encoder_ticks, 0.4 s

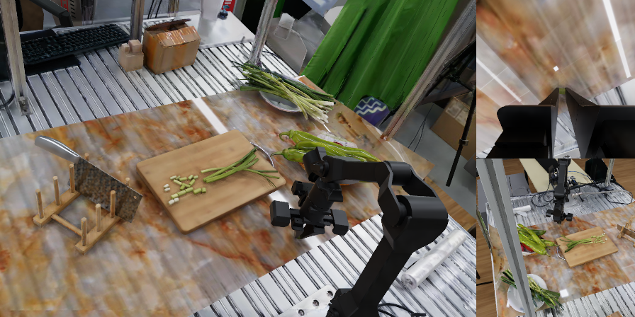R joints -27 101 54 -44 0 7, 246 -126 12, -1 1 -100, -56 -83 0, 8. Camera -28 479 804, 48 -53 -69, -55 -80 23
1738,3193,2661,1549,2046,2124,8

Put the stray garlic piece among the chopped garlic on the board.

1793,3196,2795,1416,2046,2144,3
